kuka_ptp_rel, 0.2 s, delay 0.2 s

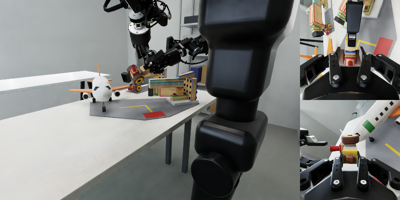R joints 44 -31 18 101 -73 3 -6, 367 19 206, 45 81 -37, 43 -56 -71, 32. L joints -88 48 7 -119 132 -27 -6, 347 61 251, 42 -57 -71, -81 12 -57, 46. Camera -131 587 296, 62 -73 -29, -77 -64 0

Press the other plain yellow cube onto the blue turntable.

R: GRIP(0.0)
L: PTP_REL {A1 -1.49, A2 -0.99, A3 1.69, A4 0.39, A5 -0.44, A6 -0.04, A7 0.69}
L: GRIP(47.8)
